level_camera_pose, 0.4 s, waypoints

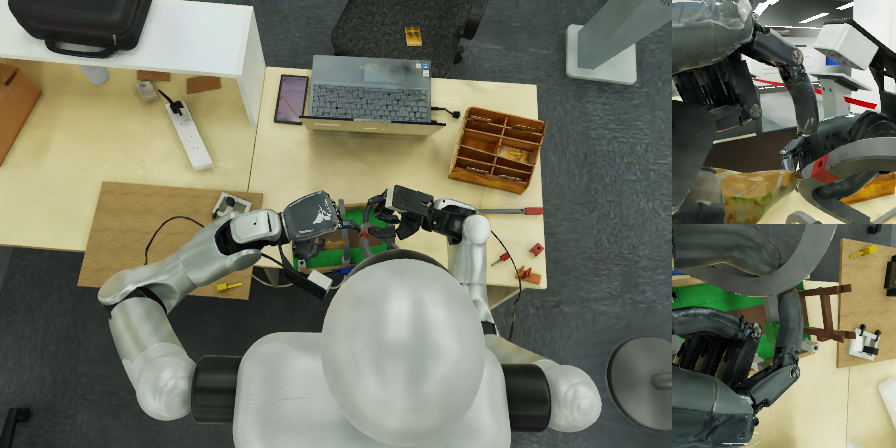R 66 1054 362, -82 30 -48, -48 7 87, 12, tips 29 114 123, 18 133 131, 2 107 74, -19 110 78, -39 109 74. L 26 994 317, 62 79 6, -67 56 -49, 30, tips 55 -111 115, 58 -147 129, 28 -105 67, 7 -114 72, -12 -119 68. Camera 1323, 0 94 33, 100 0 0
R516763340418530452452507587012t500500500i500500500m500500500r500500500l500500500 L507748329562579506433556451030t500500500i500500500m500500500r500500500l500500500

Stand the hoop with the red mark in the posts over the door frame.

R516763341418530452452507587000 L514754331563577505432559456027t500499499
